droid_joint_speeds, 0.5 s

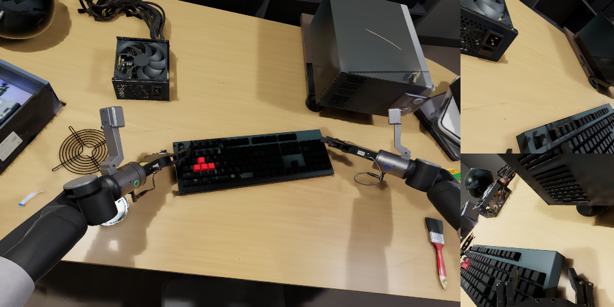R joints 23 47 -37 -59 72 22 46, 525 -245 39, 56 76 -35, 42 -61 -67, 70. L joints -28 64 63 -93 -100 9 -8, 478 202 38, 63 -59 -51, -22 -76 61, 70. Camera 135 205 726, 44 -19 -88, -7 -98 18

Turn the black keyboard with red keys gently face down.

[0.00, 0.00, 0.00, 0.00, 0.00, 0.00, 0.00, 0.00, 0.00, 0.00, 0.00, 0.00, 0.00, 0.00, 0.00, 0.00]
